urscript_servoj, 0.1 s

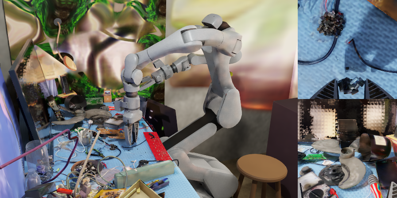R joints -144 5 8 -168 5 -25 6, 355 -260 179, 93 -1 -36, -2 -100 -2, 119. L joints -40 28 133 -81 -87 58 -25, 538 205 55, 1 0 -100, -81 -59 0, 37. Camera 965 1626 817, -32 -88 -34, -94 34 0
servoj([-2.5061, 0.0879, 0.1367, -2.9240, 0.0904, -0.4402, 0.1005]) # right
rq_move(3) # right
servoj([-0.7014, 0.4843, 2.3284, -1.4131, -1.5250, 1.0132, -0.4297]) # left
rq_move(176) # left

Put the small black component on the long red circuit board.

servoj([-0.7049, 0.4848, 2.3266, -1.4145, -1.5305, 1.0190, -0.4301]) # left
rq_move(255) # left
